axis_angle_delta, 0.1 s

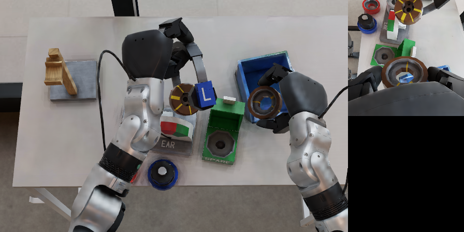R 377 -173 155, 15 63 -76, 99 -7 14, 62, tips -28 50 130, -30 122 127, -56 47 56. L 453 -32 241, 44 -66 -61, 80 -2 59, 9, tips 9 70 122, 6 83 127, 44 34 51. Camera 39 1 1029, 34 -1 -94, -3 -100 0

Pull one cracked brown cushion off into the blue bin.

right position: 0.5 -3.3 -0.4; rotation: -0.99 0.10 -0.04 11.1; gripper: 4.6; index: 0.0 0.0 0.0
left position: 0.0 0.1 -0.1; rotation: 0.95 0.30 -0.09 0.2; gripper: 0.0; thumb: 0.0 0.1 0.0; index: 0.0 0.1 0.0
